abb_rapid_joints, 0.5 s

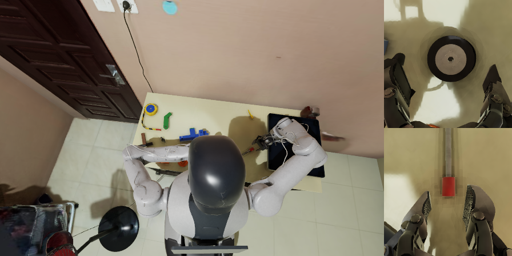R joints -147 43 95 -72 -87 -31 -72, 312 -367 49, -34 60 -73, 88 48 -1, 44. L joints 28 -59 -5 -123 35 29 -63, 281 -39 60, 24 -43 -87, -86 -51 2, 95. Camera 26 56 1227, 34 1 -94, -1 -100 -1
T_ROB_R: MoveAbsJ [-147.1,42.9,95.4,-72.1,-86.9,-30.9,-71.9], vmax, fine, tool0;
T_ROB_R: g_MoveTo 43.9;
T_ROB_L: MoveAbsJ [27.7,-59.3,-4.6,-122.6,35.4,29.1,-63.2], vmax, fine, tool0;
T_ROB_L: g_MoveTo 94.8;

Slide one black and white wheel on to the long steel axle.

T_ROB_R: MoveAbsJ [-150.4,43.1,97.0,-71.5,-86.1,-29.3,-70.5], vmax, fine, tool0;
T_ROB_R: g_MoveTo 44.4;
T_ROB_L: MoveAbsJ [29.0,-60.6,-3.3,-119.9,36.4,28.4,-61.3], vmax, fine, tool0;
T_ROB_L: g_MoveTo 93.8;
